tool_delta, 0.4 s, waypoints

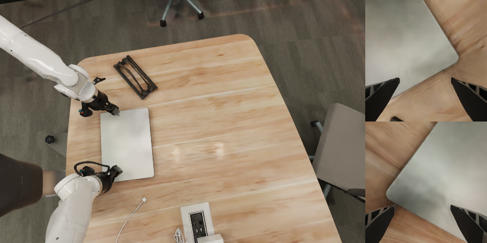R -279 944 -19, 16 97 16, 69 -23 68, 82. L -313 927 281, 20 97 -11, -86 23 45, 78. Camera 971, 1 97 24, 100 -1 0

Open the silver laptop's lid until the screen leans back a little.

R500500500500500500501 L503501502500500501501
